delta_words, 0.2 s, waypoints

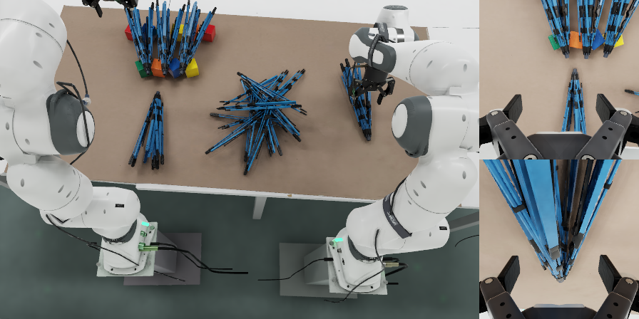R 467 1037 641, 2 93 -37, 100 0 5, 87. L -364 746 765, -3 100 -1, 100 3 -1, 88. Camera 1097, 0 93 38, 100 0 0

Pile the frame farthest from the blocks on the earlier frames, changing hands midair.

R down 27 near 9 tipaway 0
